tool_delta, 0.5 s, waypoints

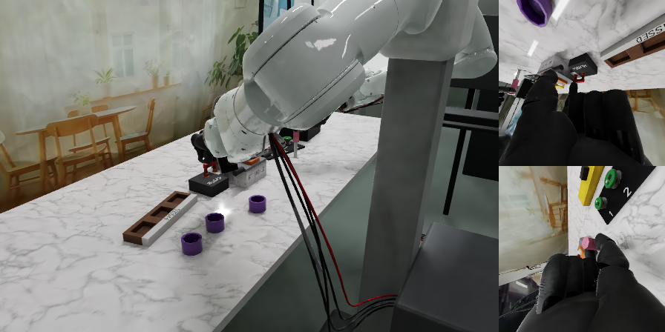R 147 373 1193, -52 82 25, 74 29 60, 17, tips 8 -123 197, 5 -152 196, -9 -122 125, 3 -126 100, 12 -121 79. L -62 369 905, 37 76 53, -82 0 58, 35, tips -25 117 220, -20 160 201, -22 125 120, -8 126 111, 4 126 102. Camera 496, 0 39 92, 100 1 0

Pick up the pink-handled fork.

R494466517496526451484t500500500i500500500 L500500500500500500499t500500500
